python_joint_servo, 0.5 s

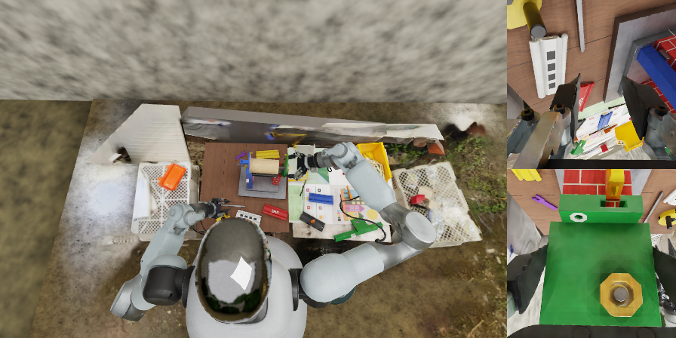R joints 8 25 -52 90 -138 8 59, 462 -163 211, 4 72 -69, -100 6 1, 82. L joints 80 -56 -23 -128 -146 -12 -66, 299 93 112, 29 -55 -78, 92 -6 39, 34. Camera 63 -34 1337, 33 1 -94, 3 -100 0
right.servo_j([0.135, 0.441, -0.914, 1.566, -2.405, 0.143, 1.025])
right.gripper.move(0.082)
left.servo_j([1.398, -0.977, -0.398, -2.241, -2.548, -0.212, -1.149])
left.gripper.move(0.034)

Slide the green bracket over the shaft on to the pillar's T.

right.servo_j([0.127, 0.447, -0.914, 1.560, -2.397, 0.135, 1.020])
right.gripper.move(0.068)
left.gripper.move(0.035)
